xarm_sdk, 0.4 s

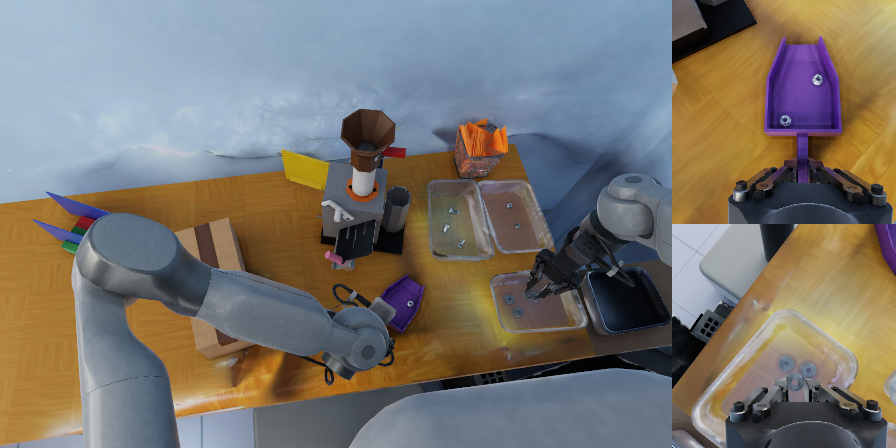R 340 -414 66, -15 19 -97, 81 59 -1, 19. L 310 -83 12, 25 -24 -94, -70 -71 0, 12. Camera 103 34 990, 44 -6 -90, -13 -99 0
right.set_servo_cartesian([340.3, -413.6, 66.4, -179.3, -13.9, 126.2])
right.set_gripper_position(184)
left.set_servo_cartesian([309.6, -83.4, 12.2, -179.9, -20.2, -44.7])
left.set_gripper_position(113)

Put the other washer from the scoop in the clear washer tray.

right.set_servo_cartesian([336.0, -418.4, 24.7, -179.2, -14.4, 127.2])
right.set_gripper_position(147)
left.set_servo_cartesian([309.4, -83.4, 12.3, -179.9, -20.1, -44.7])
left.set_gripper_position(0)
